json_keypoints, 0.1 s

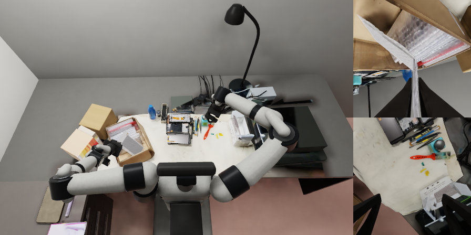R 383 -172 322, 7 8 -99, 85 -53 1, 89. L 298 367 167, 65 -18 -73, 44 88 18, 10. Camera -182 25 1226, 52 0 -85, -2 -100 -1
{"right": {"points": [375.5, -181.3, 440.9, 337.3, -142.8, 320.8, 429.6, -200.5, 322.3]}, "left": {"points": [219.4, 388.5, 255.1, 304.5, 379.7, 169.6, 291.3, 353.4, 164.4]}}

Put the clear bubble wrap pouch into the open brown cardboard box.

{"right": {"points": [375.5, -181.2, 440.9, 336.9, -142.5, 320.8, 430.1, -200.8, 322.4]}, "left": {"points": [219.2, 391.0, 246.8, 300.8, 378.3, 159.2, 291.9, 360.8, 155.7]}}
